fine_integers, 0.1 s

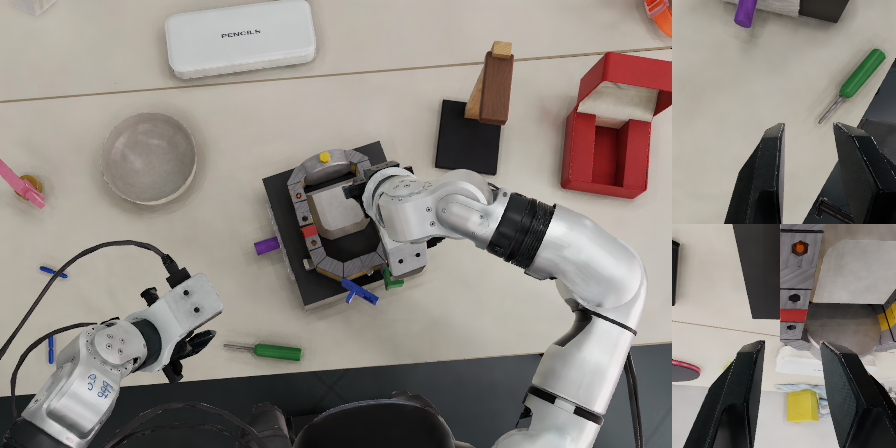R 340 -53 125, 48 10 -87, -21 98 0, 31. L 198 164 115, 23 -44 -87, -89 -46 0, 27. Camera 93 22 938, 24 -3 -97, -12 -99 0
33967,-5273,12529,-2727,26178,727,3103,19830,16365,11461,23991,-14582,6308,2746

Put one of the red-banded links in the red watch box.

33683,-5231,10268,-2738,26224,756,3029,19821,16348,11462,23984,-14592,6306,2826
